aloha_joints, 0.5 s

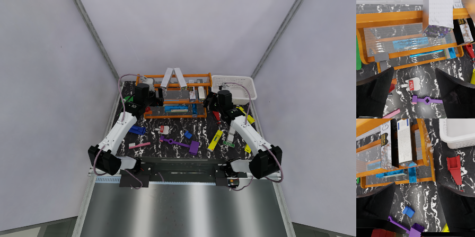R joints 21 77 65 -20 8 28, 377 -166 237, 83 18 -53, -1 -94 -34, 84. L joints -20 77 75 -29 -3 -14, 373 172 282, 83 -24 -51, -17 -97 17, 84. Camera -152 17 975, 49 2 -87, 3 -100 -1
[-0.354, 1.340, 1.302, -0.509, -0.053, -0.236, 1.00, 0.364, 1.336, 1.126, -0.346, 0.134, 0.489, 1.00]

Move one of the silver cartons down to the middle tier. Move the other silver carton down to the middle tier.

[-0.426, 1.311, 1.238, -0.313, -0.153, -0.168, 0.83, 0.546, 1.348, 1.152, -0.268, 0.293, 0.421, 0.83]
